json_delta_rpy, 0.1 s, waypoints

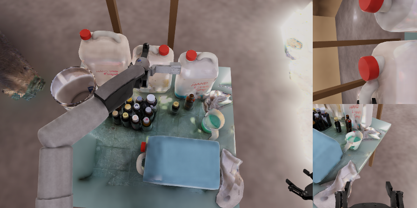R 262 -532 292, 71 40 -58, 50 -86 2, 70. L 765 60 323, 89 -2 -46, -46 3 -89, 22. Camera 146 -30 1109, 41 3 -91, 8 -100 0

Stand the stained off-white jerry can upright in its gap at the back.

{"left": {"position": {"x": -0.1, "y": -0.3, "z": -9.5}, "rotation": {"roll": -0.1, "pitch": -0.1, "yaw": 0.1}, "grip": 0.00}}
